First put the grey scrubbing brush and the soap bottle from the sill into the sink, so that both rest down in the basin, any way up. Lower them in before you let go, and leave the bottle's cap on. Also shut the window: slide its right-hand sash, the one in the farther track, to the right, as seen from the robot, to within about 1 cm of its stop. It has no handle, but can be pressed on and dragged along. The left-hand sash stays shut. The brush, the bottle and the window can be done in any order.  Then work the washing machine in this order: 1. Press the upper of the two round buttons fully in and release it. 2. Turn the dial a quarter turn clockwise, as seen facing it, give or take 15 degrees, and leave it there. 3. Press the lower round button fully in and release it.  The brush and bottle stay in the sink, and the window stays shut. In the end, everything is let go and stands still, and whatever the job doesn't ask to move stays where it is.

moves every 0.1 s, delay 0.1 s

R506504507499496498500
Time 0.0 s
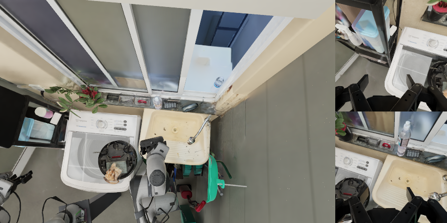C577 R473774267488586549598502520088e488731115 L282778223489589545598501521088e331730080

R513508513499491496500
R527517529498481493495
R540523543497473490495
R548528555496468487492
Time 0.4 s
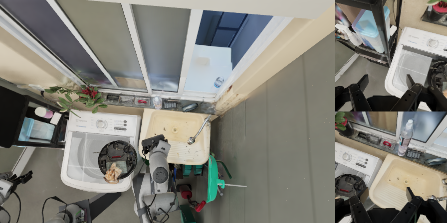C577 R476777269486587547595499531085e490728119 L282778223489589545598501521088e331730080

R552530562495466485500
R554531566495465484493
R556531568495464483500
R558531568495464482494
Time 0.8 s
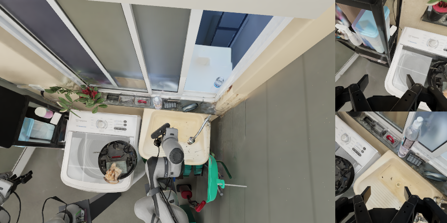C577 R490787282481590538579491561078e498716138 L282778223489589545598501521088e331730080

R560530568495464481500
R560529568496464481494
R560529568496464481500
R559528568496463481494
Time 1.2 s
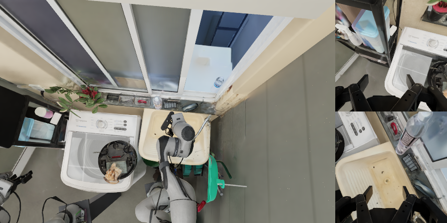C577 R505797298483594528550484585071e500707165 L282778223489589545598501521088e331730080

R558527564496465482500
R546517551496474484500
R547516551496473482500
R549519554495470481500
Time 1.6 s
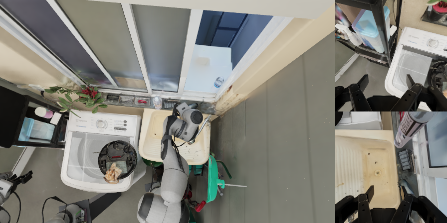C577 R519806313486597521518481596066e488705193 L282778223489589545598501521088e331730080

R553524556494468481493
R556531555493468482493
R545529546493474486493
R534523537495479490500
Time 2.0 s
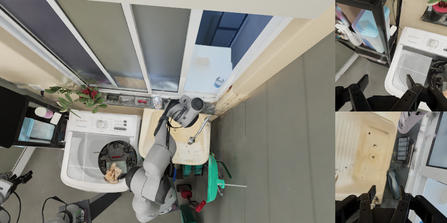C577 R532812326497599516486484598059e473713217 L282778223489589545598501521088e331730080

R520511525497487495500
R509500517499492499500
R502493511500496501500
R500491507501497503500
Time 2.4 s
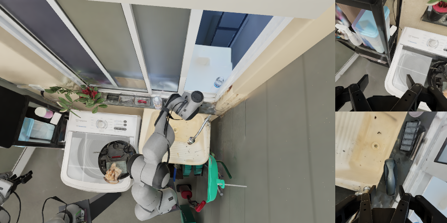C577 R539818332504599511472490596058e471721229 L282778223489589545598501521088e331730080

R499492505501498503500
R499494504501499503500
R499495504
R498497503
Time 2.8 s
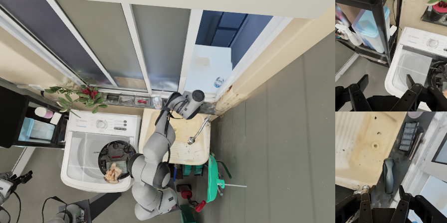C577 R540817334503599512471490595058e472722229 L282778223489589545598501521088e331730080

R498499502
hold
hold
hold
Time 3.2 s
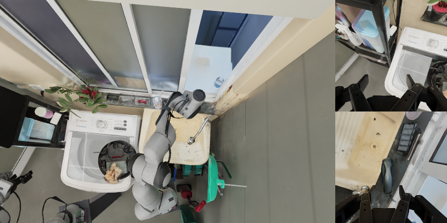C577 R539816334501599512471489595058e473722230 L282778223489589545598501521088e331730080

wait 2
R500508499
R500516500
R501531501
R502545502500502499500
R505548504
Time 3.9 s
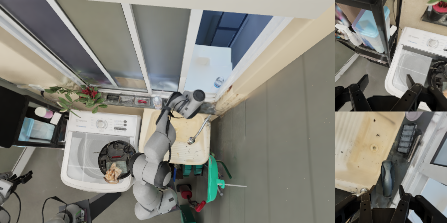C577 R538820334500599512471489595058e473723231 L282778223489589545598501521088e331730080

R506545504
R506536504e506510511
R506527504e507507507
R505516503
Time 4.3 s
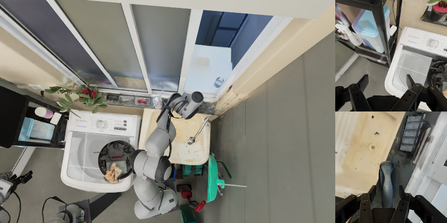C577 R538834336500599511472489596058e474727235 L282778223489589545598501521088e331730080

R506507500
R505502500
R504501500
R503501500501500497460
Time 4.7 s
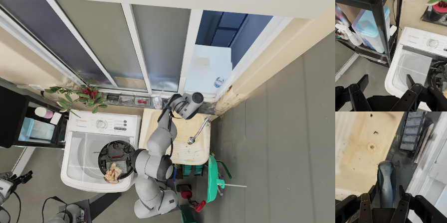C577 R539835336499599511473489596058e475728236 L282778223489589545598501521088e331730080

R503501500501500497460
R503501498500500498460
R502502497500500498460
R501501497499500499463
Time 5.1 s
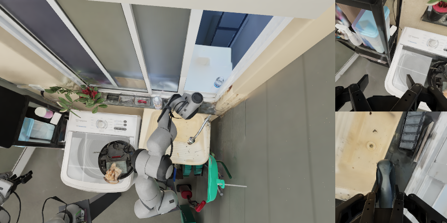C577 R539835337501599512472489595033e475728236 L282778223489589545598501521088e331730080

R500500497500500500472
R499499498500501500481
R499499499500501500488
R498499499500501500488
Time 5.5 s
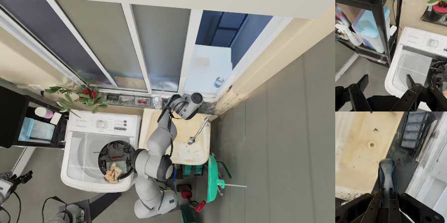C577 R540836336502599512472489595013e475728236 L282778223489589545598501521088e331730080

R498499499500501500488
R498499499
R498499499
hold
